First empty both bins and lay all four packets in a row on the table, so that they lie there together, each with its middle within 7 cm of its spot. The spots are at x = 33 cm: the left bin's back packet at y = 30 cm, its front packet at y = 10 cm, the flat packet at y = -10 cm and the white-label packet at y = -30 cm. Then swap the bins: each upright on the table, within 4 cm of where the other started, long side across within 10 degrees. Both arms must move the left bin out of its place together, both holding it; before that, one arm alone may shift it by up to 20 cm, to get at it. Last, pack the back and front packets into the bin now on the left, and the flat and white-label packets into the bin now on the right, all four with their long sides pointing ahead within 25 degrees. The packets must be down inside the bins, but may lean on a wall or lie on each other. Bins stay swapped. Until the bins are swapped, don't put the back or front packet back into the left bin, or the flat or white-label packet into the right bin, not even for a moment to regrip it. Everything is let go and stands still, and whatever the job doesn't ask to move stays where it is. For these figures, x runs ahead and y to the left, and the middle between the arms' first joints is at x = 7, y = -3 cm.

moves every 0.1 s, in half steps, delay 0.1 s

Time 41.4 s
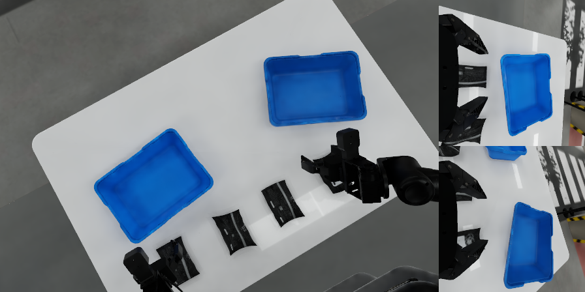C582 R565765287469584545593518531099e664682242 L444766215481588543587494549100e441650128

R545502542498508505500 L473498513506496493500
R560502555502510504500 L466498516508494492500
R540504533501506502500 L474498511506496498500
R542506533501506502500e514476498 L477500512505496496500
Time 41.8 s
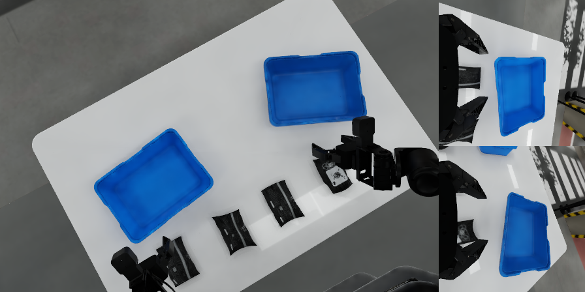C582 R573765295468583546594521527099e668674243 L439765218483587547585488552100e441650128

R546504544500508506500e515468500 L475500517508496492500
R559504554500510504500 L466498516508496494500
R542504534499508503500 L478500509505496496500
R540502535499508503500 L477500512505496496500
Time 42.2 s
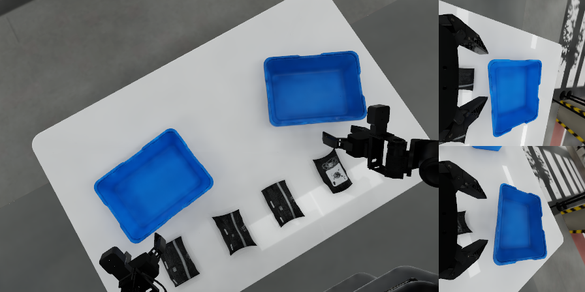C582 R581765304467581548594526522099e671667244 L433765221485585551583483553100e441651128

R547504541500508504500 L475500517508496492500
R557502554502510504500 L466498518508494492500
R542506533499506503500 L476498510505496496500
R540504535501506502500 L477498512507496495500
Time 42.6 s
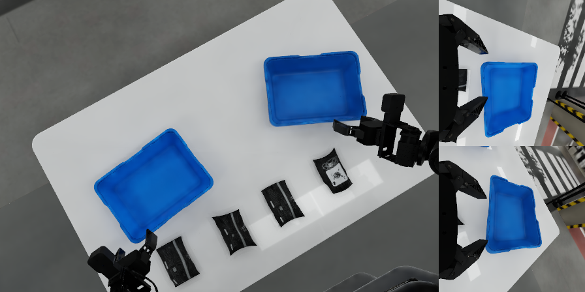C582 R590765313466580550594529517099e672661247 L428765224487583555581477554100e441654127

R548504543500508504500 L474500515508494492500
R554502551500510504500 L468500517508494494500
R540502535501506502500 L477498514505496496500
R534502529501504502500 L480500508503496497500
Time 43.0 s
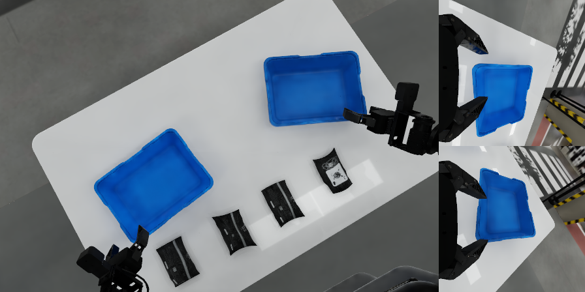C582 R598765321465578552594533512099e672656249 L423765227489580559578471555100e442657127

R532504526499506503500 L483498511505498496500
R532504526499506503500 L484500509505498496500
R523502519 L486498508
R521502515500504500500 L490498506503498497500
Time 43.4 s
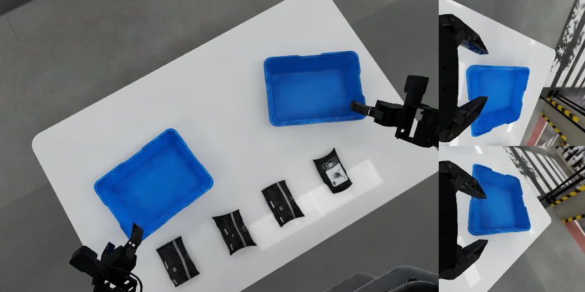C582 R603765326465578553593536509099e671654250 L420765229490579561577467555100e443660127

R516502513e502506495 L493498505
R515504511e501508493 L493500503
R513502510498502501500 L495500504502498499500
R513502510 L493498505504498498500
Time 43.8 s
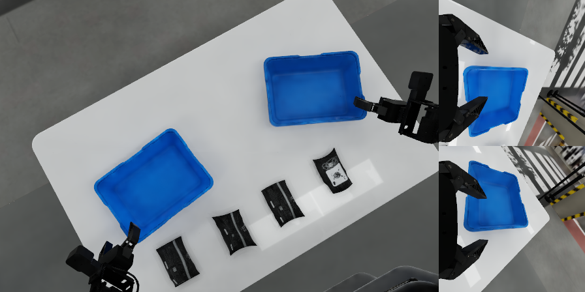C582 R606765329465577553593536508099e672655249 L418765230490578562576466556100e443661127

R512500513501502502500 L494500502
R508500510 L496502502
R505500502
hold
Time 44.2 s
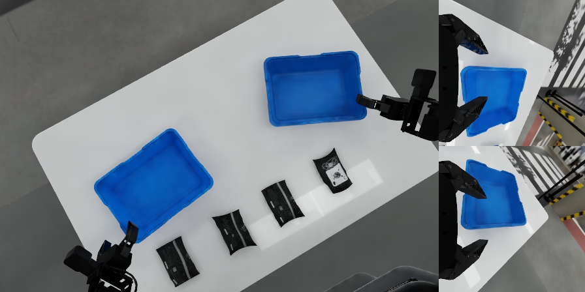C582 R608765331465577554593537507099e672655249 L417765231490577563575465556100e443662127

hold
hold
hold
R499516498500500500460 L500514500501500497460
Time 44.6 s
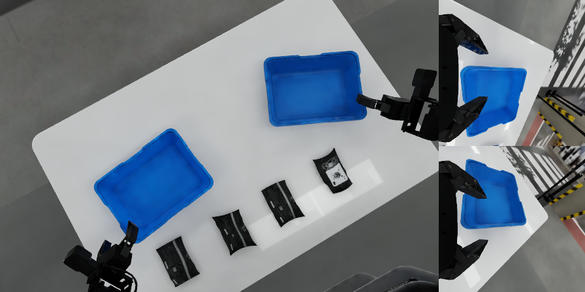C582 R608765331465577554593537507099e672656249 L417765231490577563575465556100e443663127

R502528499500502500460 L499526498501500497460
R506540500498502501464 L498540496500498500464
R503540503499500498479 L499542498498500501479
R503536501499502498495 L501538497499500498494
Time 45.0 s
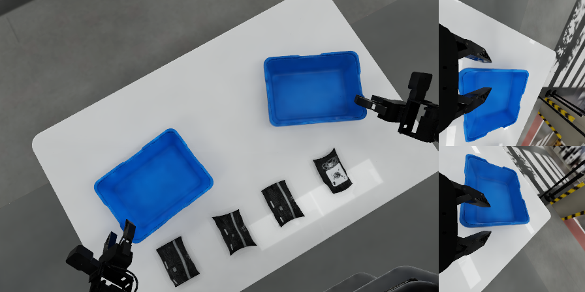C582 R608771330465577553593537507062e672663246 L417771231490577563575464556063e445668127

R503520501 L498518501
R504516500 L499518498
R503520501 L500518500
R501522497 L501520497
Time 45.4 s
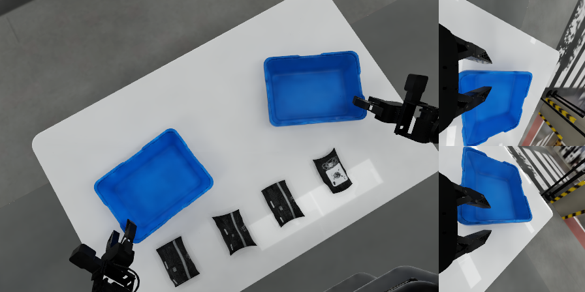C582 R608776331466577554593536506060e670669244 L416775231490577563575464556061e447673128

R502518499 L499516498
R502516499 L501516497
R502516499 L502516499
R502516499 L502518499
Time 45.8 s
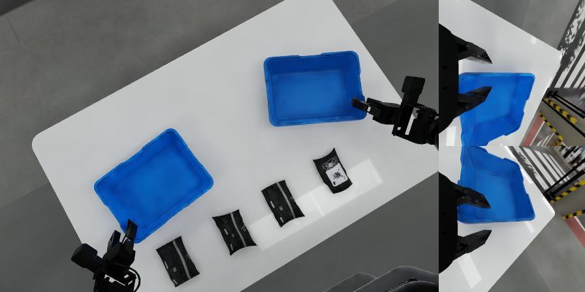C582 R608779331466577553593536506060e669672243 L416778230490577563575464556061e448676129

R502512499 L502512499
R501506497 L502504499
hold
hold
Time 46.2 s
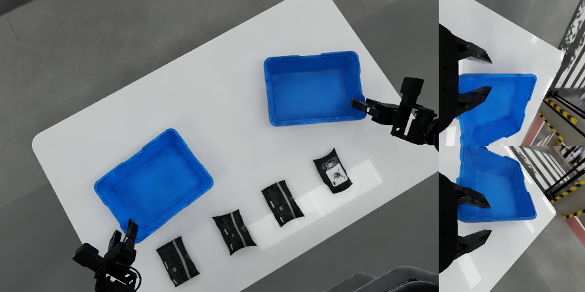C582 R609780331466577553593536506060e669674243 L416780230490577563575464556061e448677129

hold
R502502499500500500460 L502502499500500500460
R502502499500500500460 L502502499500500500460
R502502499500500500460 L500502500500500500460
R502502499500500500467 L500500500500500500467
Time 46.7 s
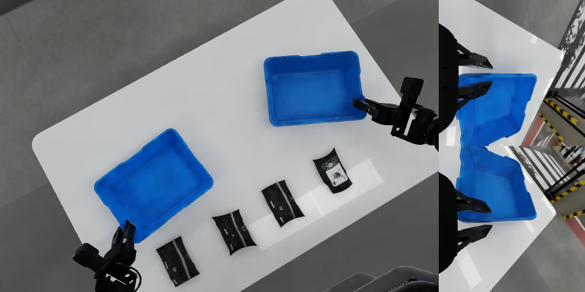C582 R609781331466577553593537506027e669674243 L416780230491577563575464556028e448677129

R502502499500500500478 L500500500500500500478
R500500500500500500488 L499500498500500500489
R500500500500500500488 L499500498500500500489
R500500500500500500488 L500500500500500500489
R496490502 L499490498
R494478502 L501478497
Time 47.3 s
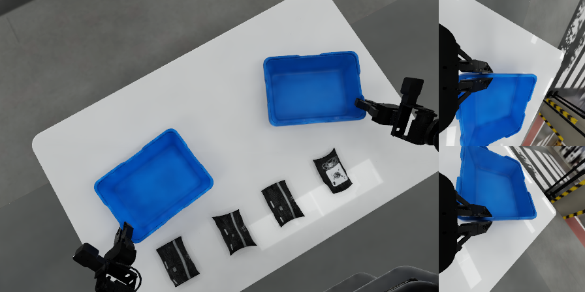C582 R609781330466578553593536506012e669674243 L417780230491577563575464556012e448677129

R471476519500494500490 L500476496501502502490
R448478537503490501490 L502480495
R432482545503490503490 L504488490502504499490
R430486546503490501490 L505492491
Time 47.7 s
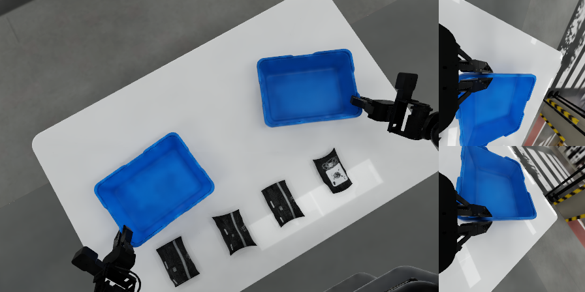C582 R603779333464578551593535510012e666675245 L417777228491578562576465555012e447673127

R434488545503492501490 L501494493502504499490
R435488542503492503490 L503494492
R432488539502490504490 L502494490501504502490
R435488536501490502490 L503496492
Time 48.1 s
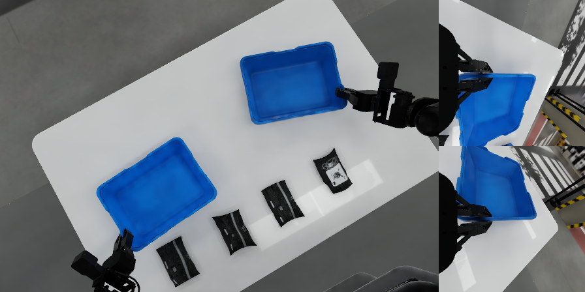C582 R590779340461578548592535517012e658683250 L418777225493578563577464553012e446670126

R435486537503492501490 L506496493502504499490
R430488535503492503490 L508496492502506499490
R439488530502492504490 L507496495
R438488528501492502490 L507496497500504500490
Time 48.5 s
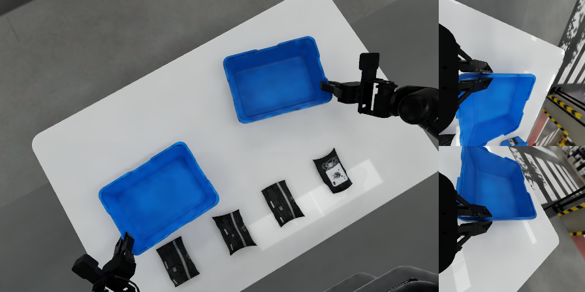C582 R578779345458578546591536523012e648687256 L419777223495577563579464551012e446668126

R433488532503492501490 L509498496
R440488523502492504490 L507498497
R441488520501492502490 L510498498502504499490
R434490523503492501490 L513498499
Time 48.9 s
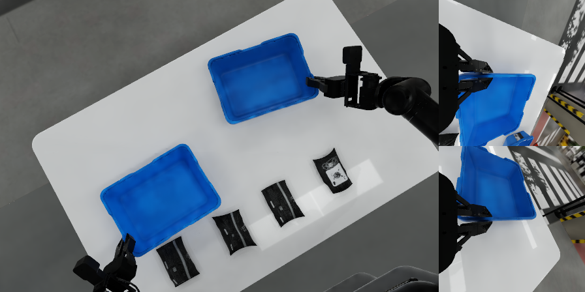C582 R566778349455578543589536528012e639689261 L420777222496578563579464549012e445667125

R441490515501492502490 L509498501
R443490513501494502490 L510496502500504500490
R436490518501494502490 L510496502
R446490509501494502490 L510498502
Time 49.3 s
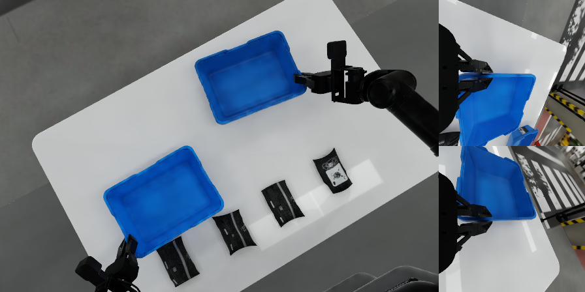C582 R555778351453578541587535533012e629689265 L422777221497578563580464548012e445666125

R446488509501494502490 L510498504502504499490
R437490511501492502490 L513498505
R446490505501494502490 L509498505
R450488504501496502490e460502503 L512496508500502500490
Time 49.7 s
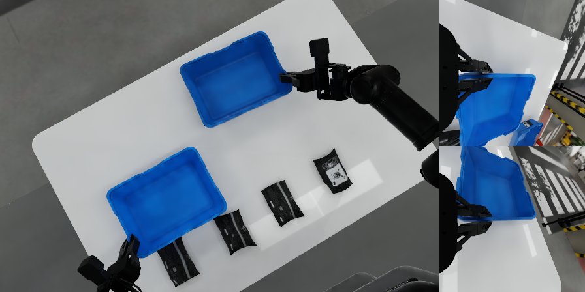C582 R543778352450578538585536537012e619689268 L423777221498577563581464546012e445666125

R441490503503494501490 L515496509
R422488493500494504490 L519496514502504499490
R428488493501494502490 L517498515
R454488498 L514496514
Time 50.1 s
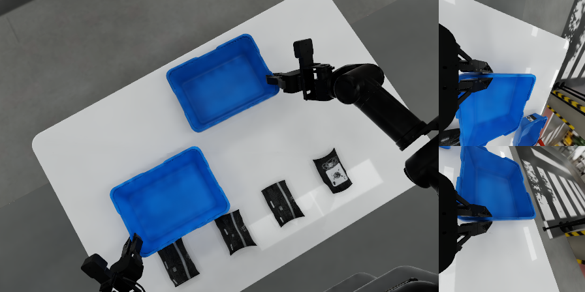C582 R532778350449578536584536541012e610690268 L426777222499578563582464545012e445666125

R462490496 L512496513
R466494497 L511498515500502500490
R462494492501498502490 L512498514
R470494495 L510498513
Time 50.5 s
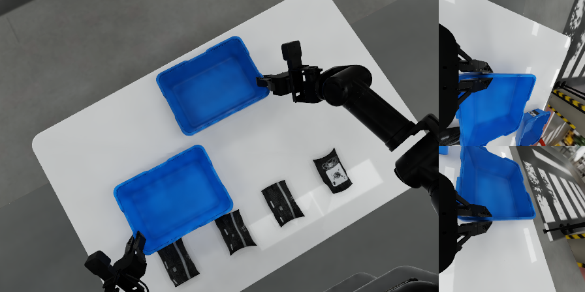C582 R524778348449578536583536542012e605689269 L428777224500578563582465544012e446667125

R480492499 L508498510
R485496500 L506500508
R485498500 L506504508
R484500498 L505506507
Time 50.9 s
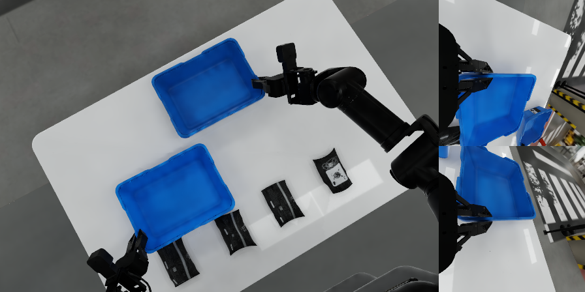C582 R521779347448578536583536542012e602690268 L429778225500578563582464544012e446669125

R484502498 L502506506
R484502498 L502506506
R486502497 L502506506
R492498501 L500504504
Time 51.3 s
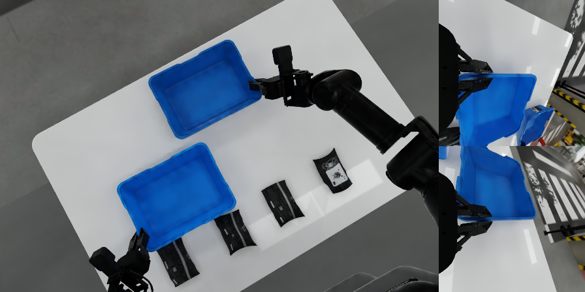C582 R518780346448578536583536542012e600690268 L430779226500578563582464544012e447671126

R496496502
R496494502
R496494502
R497494503
R499496503
R499496503
R498496501
R496496502
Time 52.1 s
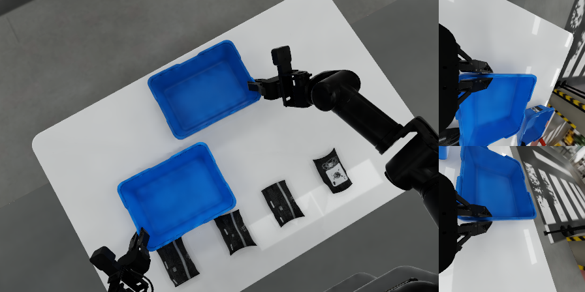C582 R518780346448578536583536543012e600690268 L430780226500578563582464544012e447671126

R498496501
hold
R498498501501498502540
R500498500500498500540
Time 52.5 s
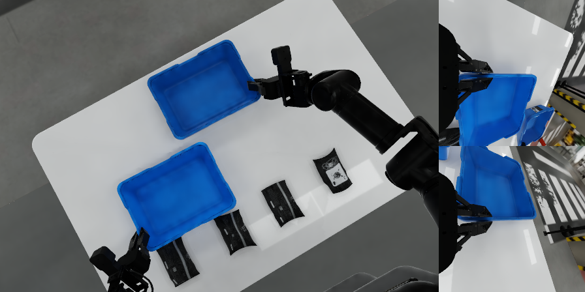C582 R517780346447577536583536543014e600690268 L430780226500578563582464544012e447671126

R505500502499500498540
R504502500499500498524
R504478498500500500511
R503456497
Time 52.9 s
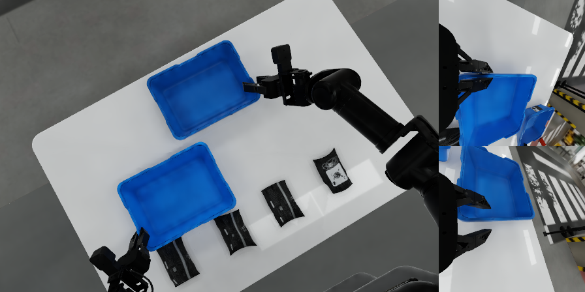C582 R517778346448577536583536543057e601689268 L430780226500578563582464544012e447671126

R494428485
R487412469
R475440450
R472480438
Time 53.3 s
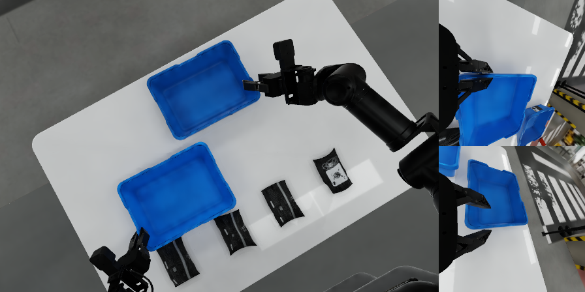C582 R516764343448577536583536542059e608691267 L430780226500578563582464544012e447671126

R473504425
R482502451
R480502452
R478502442
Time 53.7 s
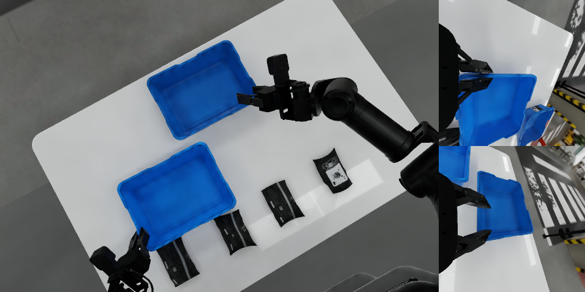C582 R511762331448577536583536543059e611696263 L430780226500578563582464544012e447671126

R469504424
R480504452
R481504454e492524471
R478504442e492528464
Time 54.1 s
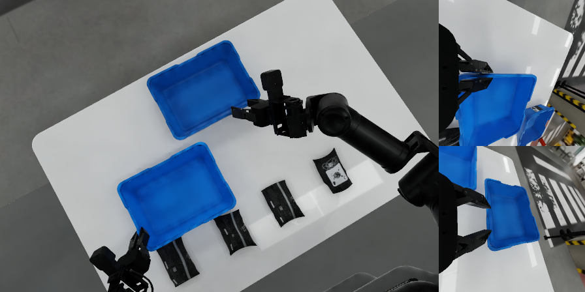C582 R507762321448577536583536543059e611700258 L430780226500578563582464544012e447671126

R468506422
R483506453
R479506450
R477506440
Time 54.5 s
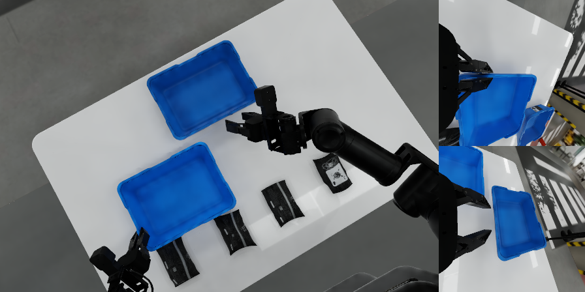C582 R503762310448577536583536543059e610705252 L430780226500578563582464544012e447671126

R468506422
R481506449
R482504451
R477504440
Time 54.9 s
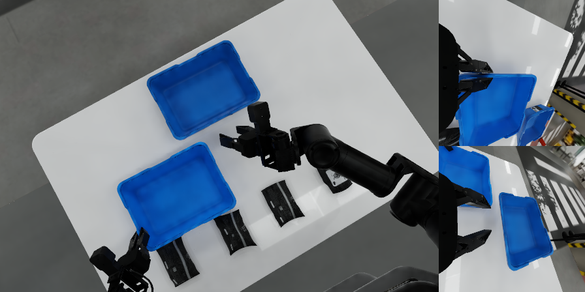C582 R498762300448577536583536543059e609708246 L430780226500578563582464544012e447671126

R470508422
R481506449
R481506449e497504493
R476504441e494504490
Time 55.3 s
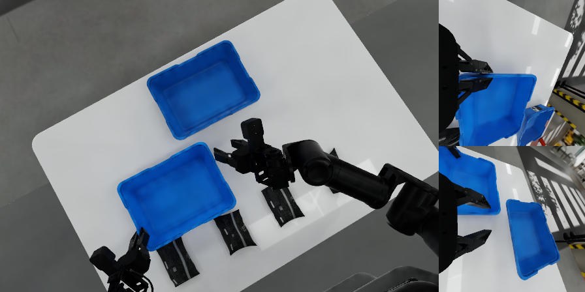C582 R494763289447577536583537542059e607711241 L430780226500578563582464544012e447671126

R471506423
R481504449
R485528459
R484546461
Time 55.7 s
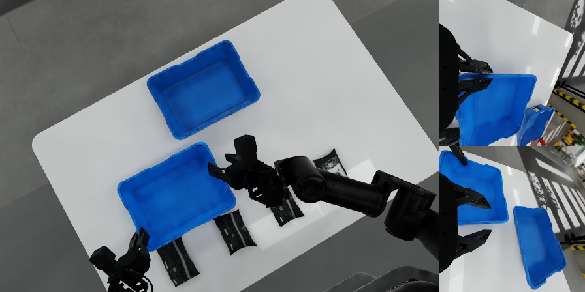C582 R489763278447577536583537543059e605712239 L430780226500578563582464544012e447671126

R489544457e497502497
R497544477e501496508
R501544497
R505546496
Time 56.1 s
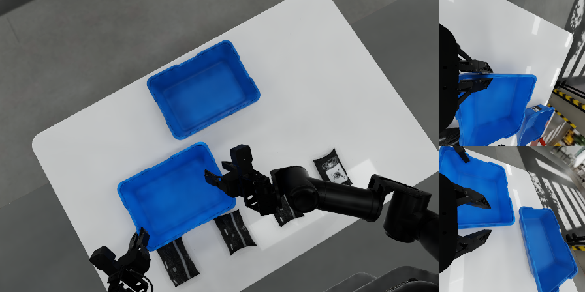C582 R487771273447577536582537543059e604712237 L430780226500578563582464544012e447671126

R503528497
R501524493
R500524494e498496512
R501526493e499494513
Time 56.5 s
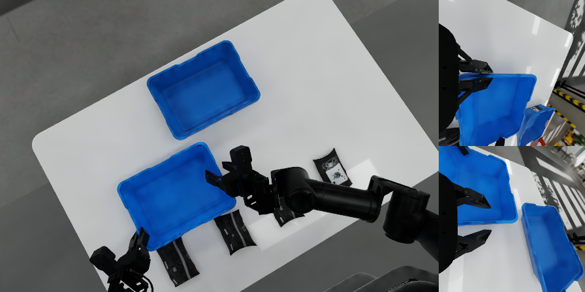C582 R487777273447577536583537543059e604712237 L430780226500578563582464544012e447671126

R502522499
R501520497
R501518497
R498518496
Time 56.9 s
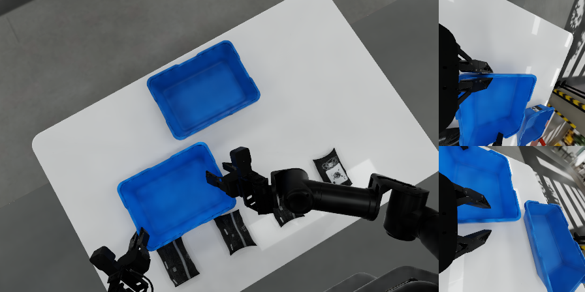C582 R487780273447577536583537543059e604712239 L430780226500578563582464544012e447671126

R500516496
R500510496e498496512
R500506496e498494512
R502504499
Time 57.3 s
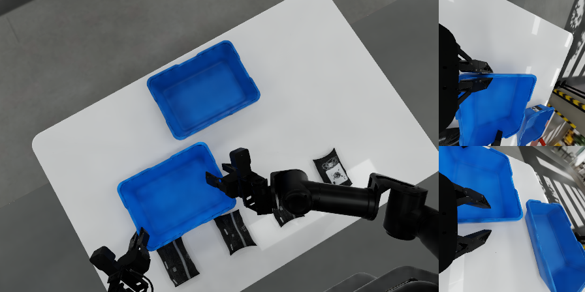C582 R487782273447577536583537543059e603712239 L430780226500578563582464544012e447671126

R502504499
R502504499
hold
hold
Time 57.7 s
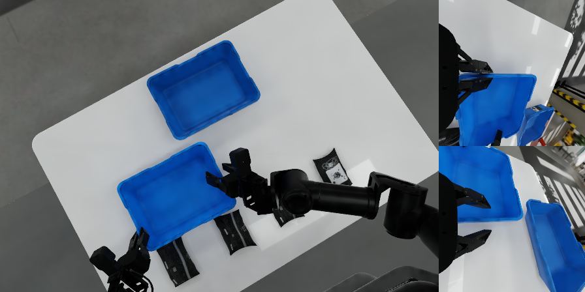C582 R487783273447577536583537543059e603711240 L430780226500578563582464544012e447671126

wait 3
R500500500500502500460
R500500500500502500460
R499500498500500500460
R501500497500500500468
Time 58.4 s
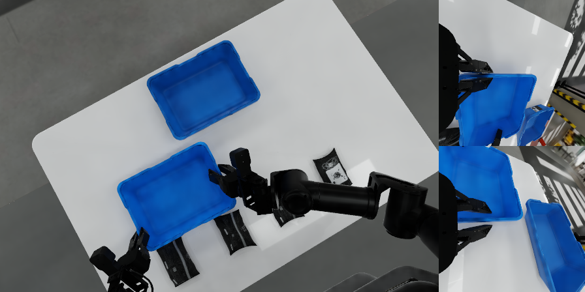C582 R487783273447577536583536543026e603711240 L430780226500578563582464544012e447671126

R501500497500500500479
R498500496500500500489
R498500496500500500489
R498500496500500500489
R503482503 L508482503
R509466507 L516464507
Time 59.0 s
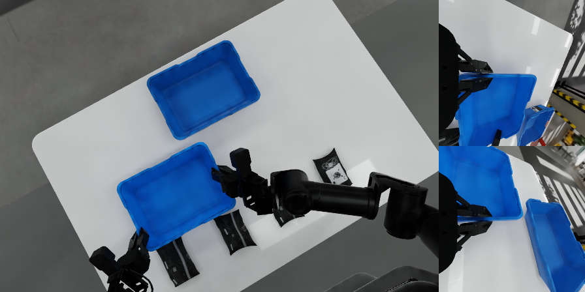C582 R488782273448577536583536543011e604711240 L430779226500578563582465544012e447671126

R527446523 L535444522
R544436534500498500490 L552436532
R555454538 L563454537
R559476538 L565476538
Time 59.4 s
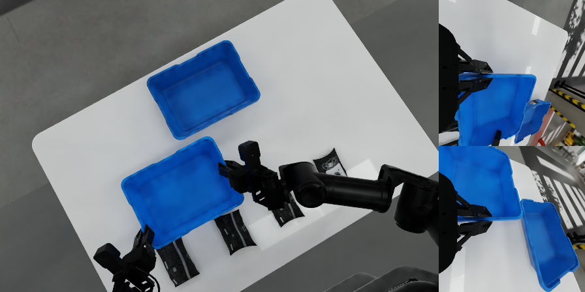C582 R494773277448578535583536543011e612710244 L437769230499578562582465545012e444664126

R561490533 L566488533
R560492536 L565490536
R563496537 L567494537
R565498536 L567496537
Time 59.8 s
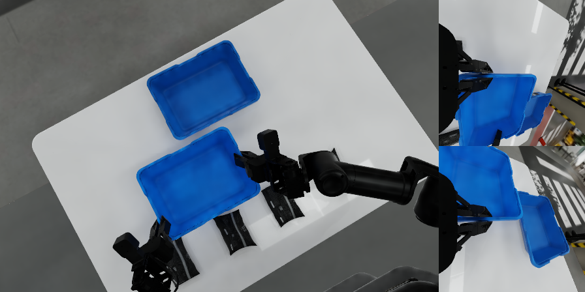C582 R507771284448577535583536543011e623706247 L450767236499578562582465545012e446670126

R565498536 L567496537
R565498536 L568496539
R565498536 L567496537e531558511
R565498536 L567496537e533558512
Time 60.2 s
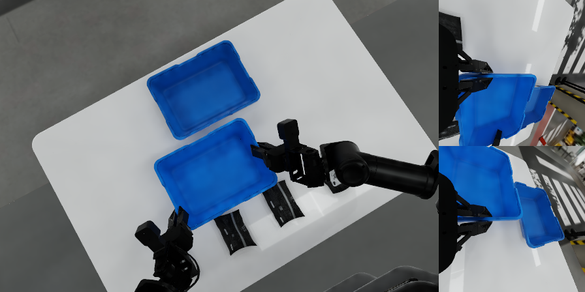C582 R520771291448577535583536543011e634701249 L463768243499578562582465545012e451681128

R565498536 L567496537
R565498536e544476497 L567494537
R565498536e543476495 L567494537
R565498536 L568496539
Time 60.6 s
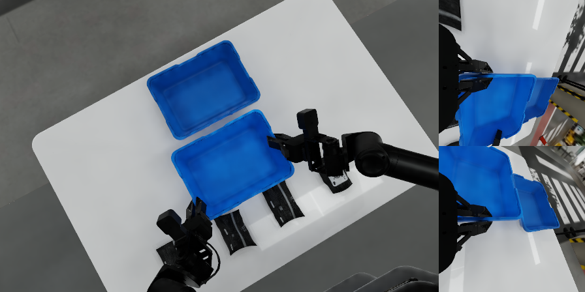C582 R533771298447577535582536543011e644696249 L476768250499578562582465545012e458692132

R565498536 L568496539
R566498535 L569496536
R566500533 L569496536
R566500533 L569496536
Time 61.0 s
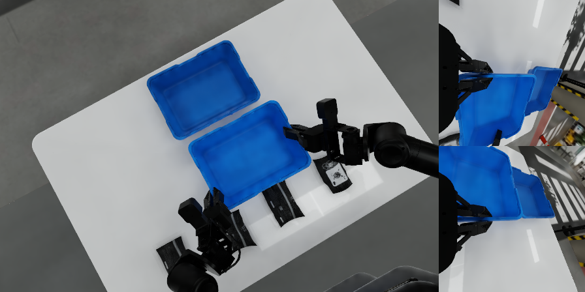C582 R546770305447577535582536543011e652689250 L489767257499578563582465545012e465701138

R566500535 L567496537e548542532
R566502535 L569498536e550540533
R566502533 L569498536
R566500533 L569498536
